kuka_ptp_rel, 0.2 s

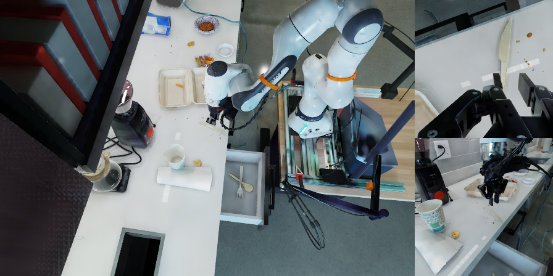R joints 28 -6 -14 -145 -2 140 37, 440 116 72, 1 0 -100, 36 93 1, 28. Camera 407 732 1114, 5 -45 -89, -100 -9 -1

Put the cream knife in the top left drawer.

GRIP(27.6)
